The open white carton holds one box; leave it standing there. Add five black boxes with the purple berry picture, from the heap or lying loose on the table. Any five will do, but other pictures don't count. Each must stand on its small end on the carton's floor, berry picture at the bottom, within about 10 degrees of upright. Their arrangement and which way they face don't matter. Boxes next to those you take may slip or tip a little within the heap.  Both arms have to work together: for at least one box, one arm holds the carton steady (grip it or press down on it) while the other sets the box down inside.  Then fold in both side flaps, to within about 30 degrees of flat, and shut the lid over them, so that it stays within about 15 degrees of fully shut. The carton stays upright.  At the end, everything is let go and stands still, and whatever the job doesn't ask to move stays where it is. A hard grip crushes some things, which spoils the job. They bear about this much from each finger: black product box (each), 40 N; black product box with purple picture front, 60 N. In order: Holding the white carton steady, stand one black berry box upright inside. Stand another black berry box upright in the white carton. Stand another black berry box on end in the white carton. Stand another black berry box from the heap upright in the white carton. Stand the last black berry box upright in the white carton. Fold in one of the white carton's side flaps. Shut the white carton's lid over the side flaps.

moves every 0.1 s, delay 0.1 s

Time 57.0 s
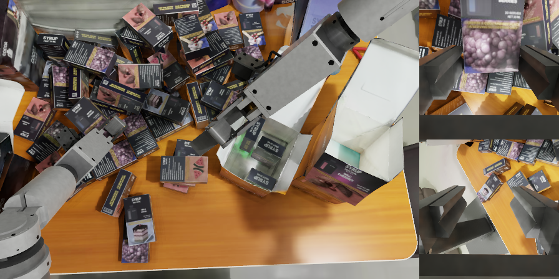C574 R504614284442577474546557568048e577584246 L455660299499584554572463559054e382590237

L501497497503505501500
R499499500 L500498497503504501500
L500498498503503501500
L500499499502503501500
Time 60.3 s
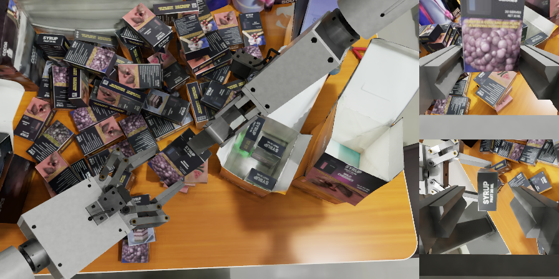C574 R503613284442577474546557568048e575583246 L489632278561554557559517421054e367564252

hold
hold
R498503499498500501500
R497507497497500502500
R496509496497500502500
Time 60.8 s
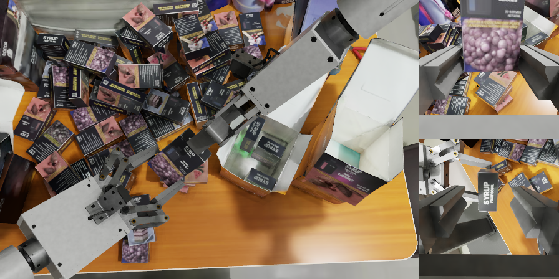C574 R503613284441576474546558567048e575583246 L489632278562554557559517421054e366564252

R496509496498500502500
R495509496498500502500
R494508496 Le498507497
R494508496 Le498508497
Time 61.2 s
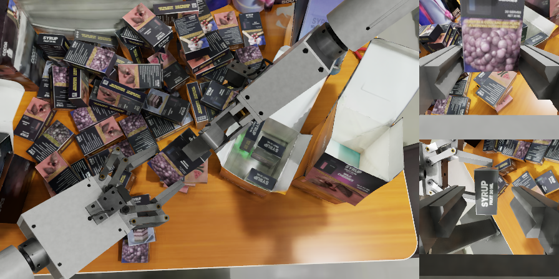C574 R501617282439574471544562565048e574586244 L489632278562554557559517421054e366564252

R494507497
R496504498
R499501499500500500494
R500501500500500500494
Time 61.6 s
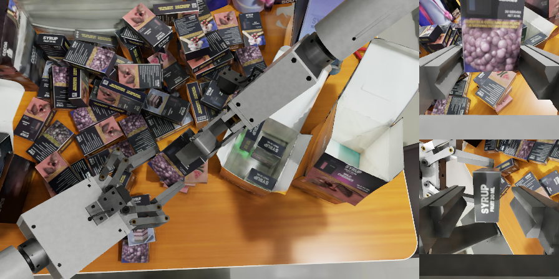C574 R499619281439573471543562565048e574587243 L489632277562554557559517421054e366566251

R500500500500500500488
R500500500500500500488
R500500500500500500488
R500500500500500500488
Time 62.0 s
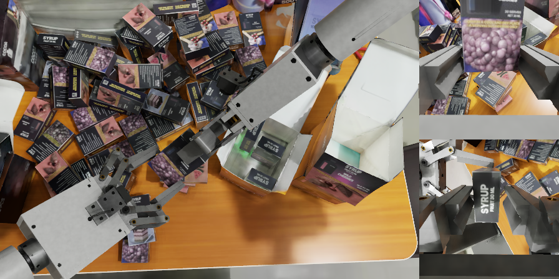C574 R499619281439573471543562565031e574587243 L489632277562554557559517421054e366566251

R500500500500500500488
R500500500500500500488
R500500500500500500494
R500500500500500500494
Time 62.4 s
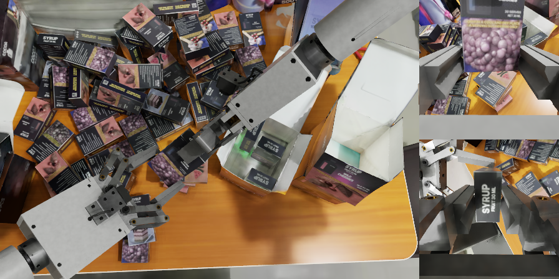C574 R499619281438573471543563565025e573587243 L489632277562554557559517421054e366566251

R500500500500500500494 L500499500500500500515
R500500500500500500504 L500500500500500500515
L501500500500500500512
hold
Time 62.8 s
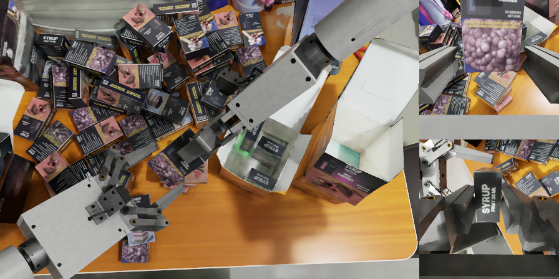C574 R499619281438573471543563565025e573587243 L489632277562554557559517421066e366566251

hold
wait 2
R503497502 L497498498
R506494503 L495495495
R506493503 L494494494
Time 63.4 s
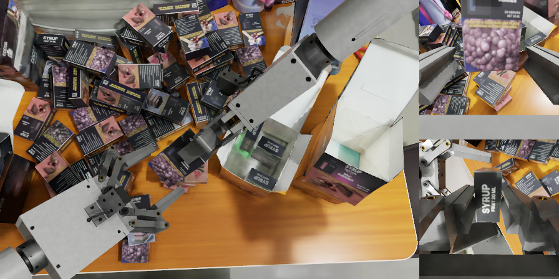C574 R499619281439573470543562565025e574587243 L489632277562554557559517421067e365566251

R506492504 L494494494e493505497
R506492503 L494494495e492507496
R507492503 L494494494
R507492504 L494494494
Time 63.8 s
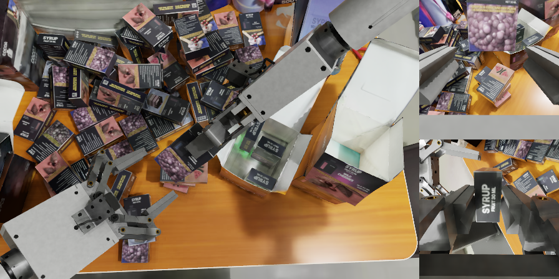C574 R502616282439573471543562565025e575585245 L486628274562554557559517421067e362567251

R506492504 L494494495
R503495502 L496497497
Le498505498
hold
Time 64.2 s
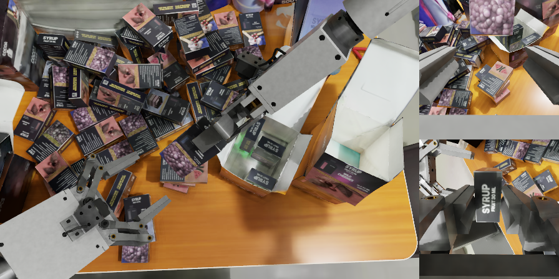C574 R504613283439573471543562565025e576583246 L484627273562554557559517421067e361566250

hold
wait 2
R501502500500500499500e500500500
R501506499498503496500e498501499
R502510499497507492500e495501498
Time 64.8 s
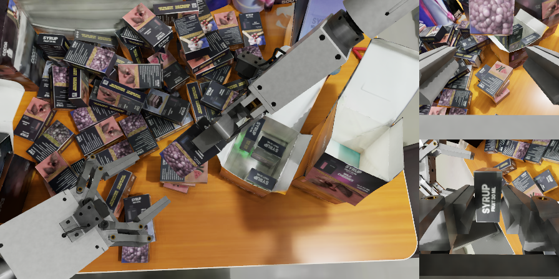C574 R504613283439574471545562564025e575583246 L484627272562554557559517421067e360567250

R504514500496509488500e492501497
R505517500495512485500e490500497
R506519500495515484500e489501496
R508520501495518482500e488502495
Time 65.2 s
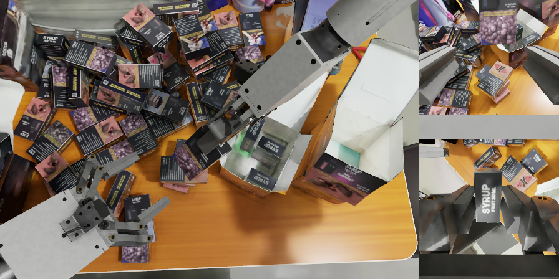C574 R506620284450582474566556550025e572583245 L484627272562554557559517421067e360567250

R510518503496520481500e486501495
R512518503497522481500e486502494
R512514504498524481500e485501494
R513512505500525482500e485501494
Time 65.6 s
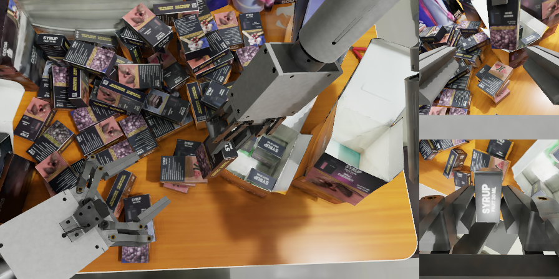C574 R511628285468593481591536519025e567584243 L484627272562554557559517421067e360567250

R514509505501525483500e485501493
R514506505502524485500e487500494
R512503505503523486500e488500495
R511501505504521488500e488500495
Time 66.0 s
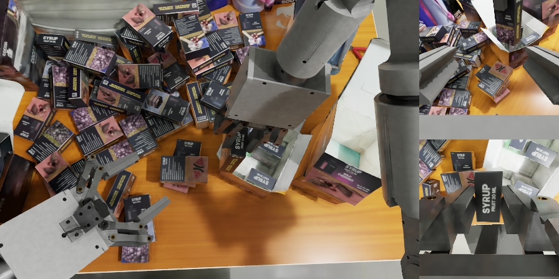C574 R517631287487599491598512482025e561585240 L484627272562554557559517421067e360567250

R510499505504519491500e490500495
R508498503504516493500e492500496
R505499502503511495500e494500497
R503499501502506497500e496500498
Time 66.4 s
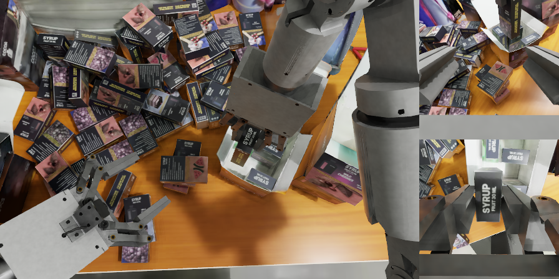C574 R521631288498600498590501457025e557585239 L484627272562554557559517421067e360567250

Re499500500
hold
hold
hold
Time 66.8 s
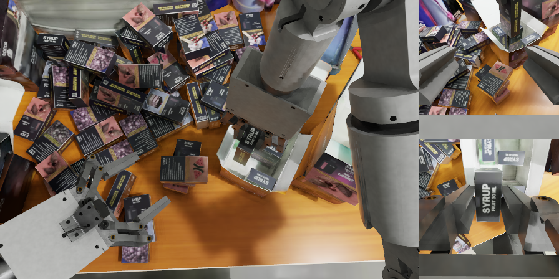C574 R522631288501600500588499453025e557585238 L484627272562554557559517421067e360567250

hold
L500501504500498500500e502502500
L498505515499495500500e506502500
L496510528496491501500e510501501
L493513540494486501500e515501502
L489516548492481500500e520502502
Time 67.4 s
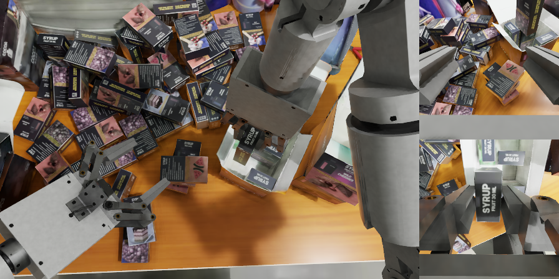C574 R522631288501600500588499453025e557585238 L482630282555557561567515427067e363568250

L486518551490477500500e524502502
L482520549488475499500e527502502
L481522542484473497500e528502501
L480525533481471496500e530502500
